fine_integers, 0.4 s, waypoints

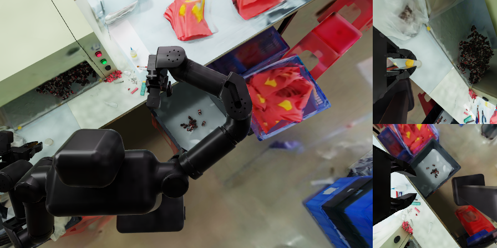R 377 -156 178, 0 0 -100, 12 99 0, 55. L 167 440 82, 49 -9 -87, -17 -98 0, 17. Camera 2 -260 1117, 24 -1 -97, -2 -100 0
37695,-15646,17844,1875,31344,3,5453,16709,44012,8178,29783,-2611,8001,1678

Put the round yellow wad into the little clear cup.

37698,-15646,17830,1864,31341,10,5515,18657,43315,6733,29805,-2637,8010,241
